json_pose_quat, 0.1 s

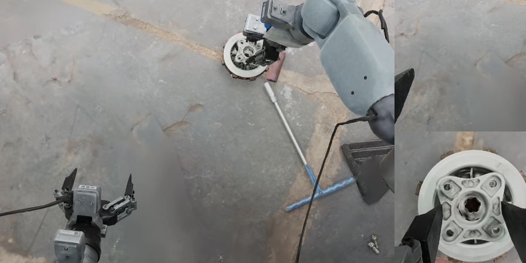R 575 -112 64, 10 39 -92, 97 -24 0, 48. L 295 201 240, 79 -14 -59, -17 -99 2, 101. Camera 135 36 1333, 20 -1 -98, -6 -100 0
{"right": {"position": [0.575, -0.112, 0.064], "rotation": [0.126, -0.772, -0.601, -0.163], "gripper": 0.048}, "left": {"position": [0.295, 0.201, 0.240], "rotation": [0.046, 0.890, -0.070, 0.449], "gripper": 0.101}}

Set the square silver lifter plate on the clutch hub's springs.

{"right": {"position": [0.580, -0.110, 0.062], "rotation": [0.126, -0.772, -0.602, -0.163], "gripper": 0.005}}
